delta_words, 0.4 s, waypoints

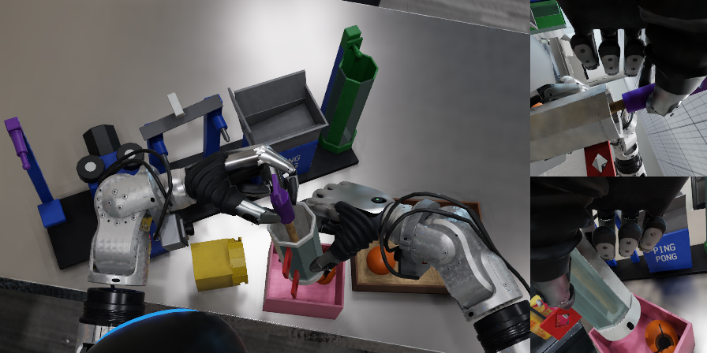R 116 722 283, -60 64 -48, 54 -12 -83, 46, tips 8 -74 140, 8 -138 138, 15 -88 86, 26 -93 78, 38 -100 70. L 76 609 280, 68 -17 -71, 68 -18 71, 17, tips 7 88 129, 7 121 128, 11 95 81, 26 99 78, 41 103 69. Camera 865, 8 89 46, 100 -9 0

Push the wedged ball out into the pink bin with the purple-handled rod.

R right 1 down 2 tipnear 1 close 46t500501500i500500500m500500500r500500500 L right 2 near 2 tipaway 1 close 17t500500500
